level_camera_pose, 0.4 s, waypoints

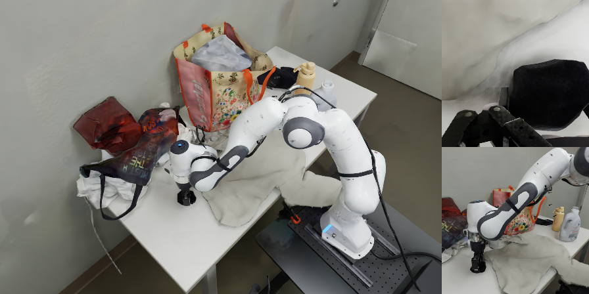R -150 1205 729, 0 100 0, 12 0 -99, 73. Camera 1218, 0 76 65, 100 0 0
R462801432500600500512500401073

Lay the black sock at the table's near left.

R462786426500600500505500400033
